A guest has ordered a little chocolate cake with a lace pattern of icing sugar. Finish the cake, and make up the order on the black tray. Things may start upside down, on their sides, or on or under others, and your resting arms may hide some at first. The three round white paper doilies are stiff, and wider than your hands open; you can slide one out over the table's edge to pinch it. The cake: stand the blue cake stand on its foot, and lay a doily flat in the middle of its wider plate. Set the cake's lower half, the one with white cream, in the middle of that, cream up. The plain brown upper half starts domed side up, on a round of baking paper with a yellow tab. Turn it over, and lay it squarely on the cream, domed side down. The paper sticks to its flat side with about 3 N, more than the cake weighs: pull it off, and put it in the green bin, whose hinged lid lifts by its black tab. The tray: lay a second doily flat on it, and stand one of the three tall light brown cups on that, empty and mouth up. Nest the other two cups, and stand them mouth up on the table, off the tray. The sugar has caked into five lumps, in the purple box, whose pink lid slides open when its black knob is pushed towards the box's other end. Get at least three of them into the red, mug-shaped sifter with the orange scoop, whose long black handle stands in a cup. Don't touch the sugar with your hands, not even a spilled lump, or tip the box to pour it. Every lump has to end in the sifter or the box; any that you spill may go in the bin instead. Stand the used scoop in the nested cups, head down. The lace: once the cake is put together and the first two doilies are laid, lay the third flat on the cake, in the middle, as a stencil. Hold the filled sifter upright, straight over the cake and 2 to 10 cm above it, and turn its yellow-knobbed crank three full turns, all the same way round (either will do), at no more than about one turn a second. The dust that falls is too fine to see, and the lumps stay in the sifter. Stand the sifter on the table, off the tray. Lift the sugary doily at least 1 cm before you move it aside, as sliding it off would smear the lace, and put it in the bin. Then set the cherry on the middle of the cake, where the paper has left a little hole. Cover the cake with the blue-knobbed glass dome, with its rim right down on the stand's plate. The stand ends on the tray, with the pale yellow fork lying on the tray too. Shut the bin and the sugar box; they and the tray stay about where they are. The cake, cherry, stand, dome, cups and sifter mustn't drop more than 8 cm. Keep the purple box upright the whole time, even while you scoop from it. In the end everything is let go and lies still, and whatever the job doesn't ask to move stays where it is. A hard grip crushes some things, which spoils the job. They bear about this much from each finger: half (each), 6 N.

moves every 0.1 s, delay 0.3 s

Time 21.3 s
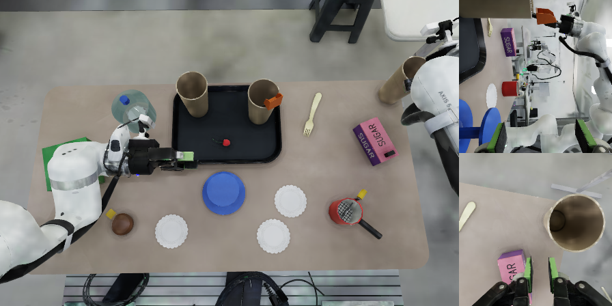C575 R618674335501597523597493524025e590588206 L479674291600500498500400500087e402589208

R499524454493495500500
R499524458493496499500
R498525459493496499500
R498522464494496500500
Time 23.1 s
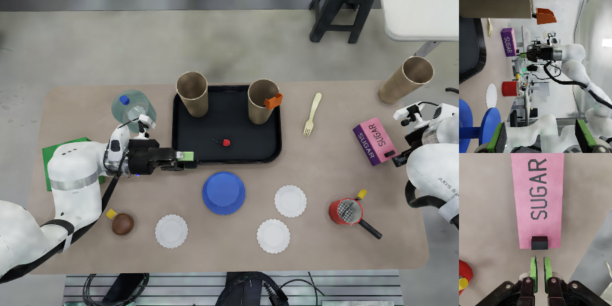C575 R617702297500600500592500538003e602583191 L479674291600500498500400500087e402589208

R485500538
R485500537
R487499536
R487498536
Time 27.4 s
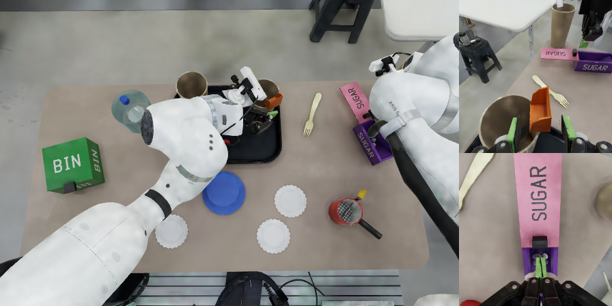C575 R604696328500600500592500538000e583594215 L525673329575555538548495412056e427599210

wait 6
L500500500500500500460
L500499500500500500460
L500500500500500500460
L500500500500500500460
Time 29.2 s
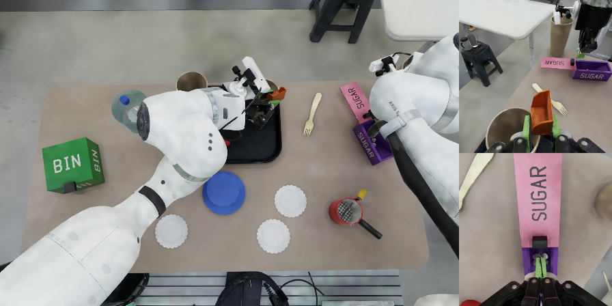C575 R604696328500600500592500538000e583594215 L525653329575554538548495412026e424595206

L496447494488496497490
L491457492478493493490
L483475488471490492490
L481487484467489490490
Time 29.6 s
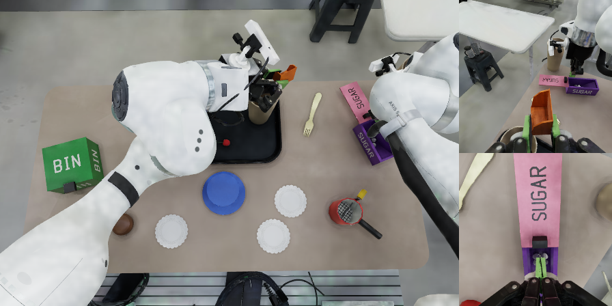C575 R604696328500600500592500538000e583594215 L525632327576554536550488414026e419591202

L478504480466488491490
L476508480466488492490
L475512479466488493490
L476513479465488493490
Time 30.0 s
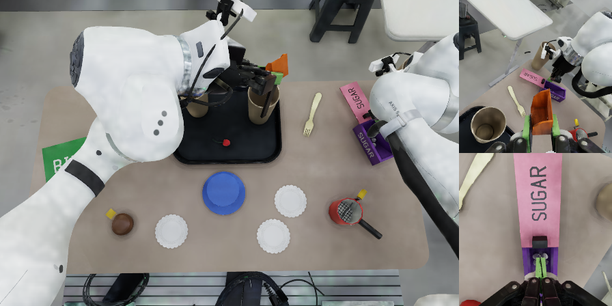C575 R604696328500600500592500538000e583594215 L518625321579556523557445439026e414588200

L477516480465488495490
L477516480465489496490
L478515481465489497490
L477517482465488498490
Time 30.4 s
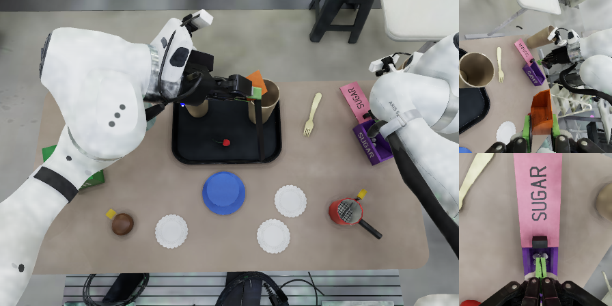C575 R604696328500600500592500538000e583594215 L508631312582556508557419486026e408586198

L479518481464488499490
L480517481464489499490
L479517482464490500490
L479517483464490502490
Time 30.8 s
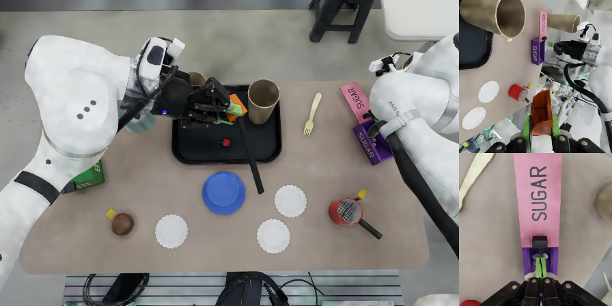C575 R604696328500600500592500538000e583594215 L498640303585553492550427546026e404585197

L480518483464491503490
L480518483464491503490
L480519484464492504490
L480519484464492505490
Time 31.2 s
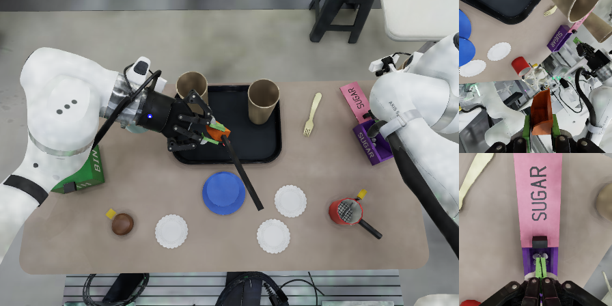C575 R604696328500600500592500538000e583594215 L490647295586546477542463583026e403585199

L481518484464493506490
L480518484464494506490
L480518484464495507490
L480519485463495508490
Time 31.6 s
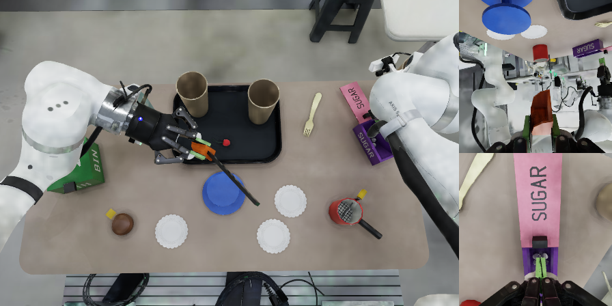C575 R604696328500600500592500538000e583594215 L483654289586538466533509594026e402587202

L481519484463496509490
L481519484464497509490
L481519486466499509490
L482518486466500509490
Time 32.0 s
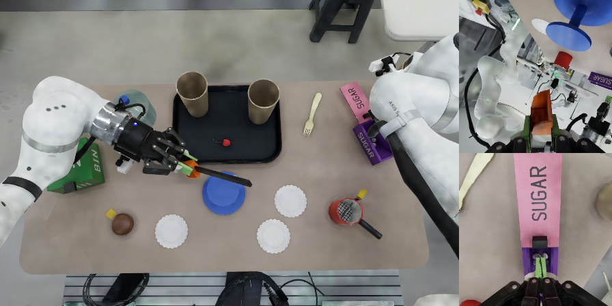C575 R604696328500600500592500538000e583594215 L473664281585524454521566573026e403590209

L481518486465501510490
L481519486465501511490
L482517487469502510490
L484515488473503509490
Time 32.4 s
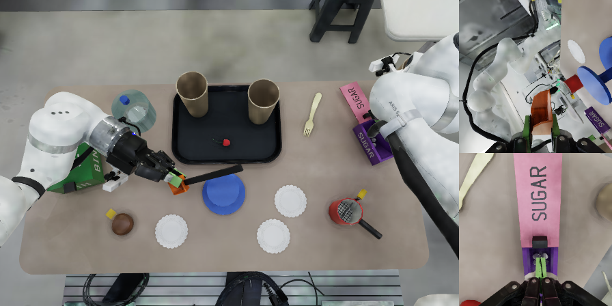C575 R604696328500600500592500538000e583594215 L466672274583509445509595530026e404595217

L491508494485502505490
L497502499496501501490
L501498501
hold
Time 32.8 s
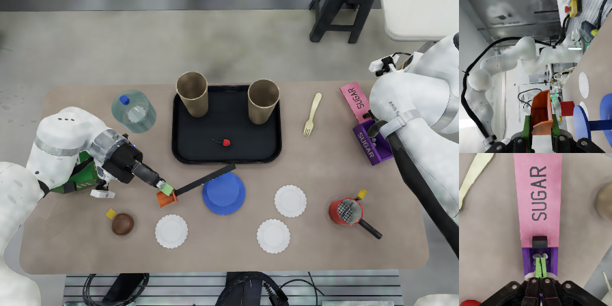C575 R604696328500600500592500538000e583594215 L461677270581499442500600499026e404599222

hold
hold
hold
hold
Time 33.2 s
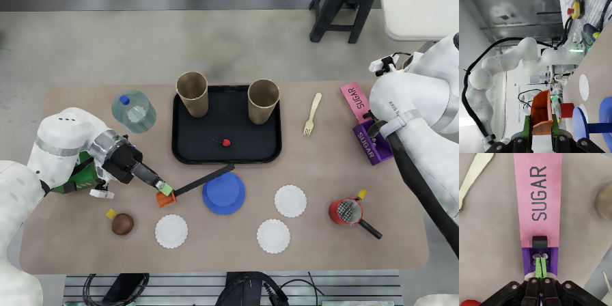C575 R604696328500600500592500538000e583594215 L461676270581499442501600500026e404599223

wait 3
R483494500501490499536
R465487500501480499536
R453483501502477500533
R459484500501477500524
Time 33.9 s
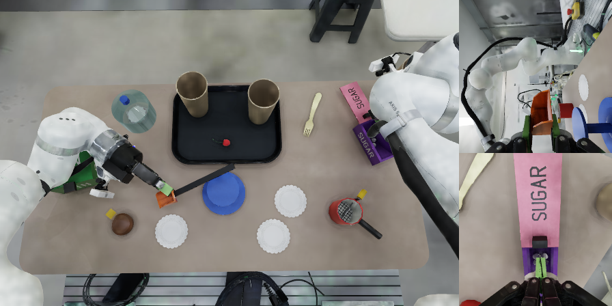C575 R603695328500600500590500544003e582594214 L461677270581500442500600500026e405599223

R462485500501476500516
R456483500501475499507
R455483500502476499500
R459485500501477499500
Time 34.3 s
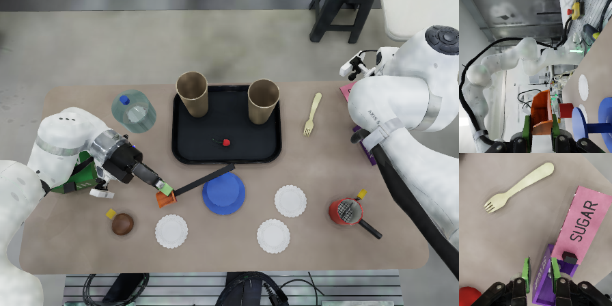C575 R584688328500600502569498573036e582592210 L461676270581500442500600500026e405599223

R460485500501476500500
R458484501501476500500
R457483501502476500500
R457484501501475499500
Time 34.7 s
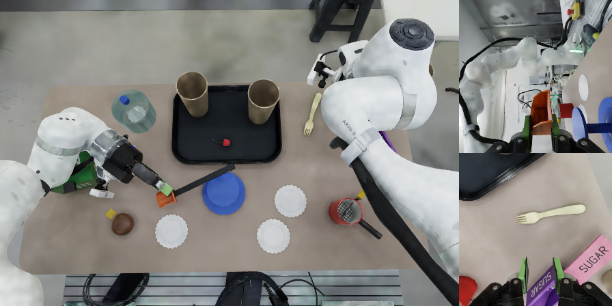C575 R566682328500600504538496592036e580591208 L461676270581499442500600500026e405599223

R458484501501476499500
R459485502501477499500
R459484502501476500500
R457483501501475500500
